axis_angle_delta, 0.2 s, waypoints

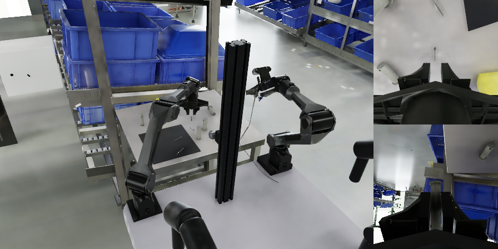R 237 -328 189, 79 -13 -60, 13 99 -4, 13. L 416 -75 39, 39 -15 -91, 36 93 0, 19. Camera -811 448 870, 77 -31 -56, -38 -93 0

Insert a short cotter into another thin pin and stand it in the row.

right position: 0.0 0.0 0.0; rotation: 0.25 0.95 -0.20 0.6; gripper: 0.0
left position: 0.2 -0.1 -2.7; rotation: -0.42 0.28 -0.86 0.6; gripper: 2.0
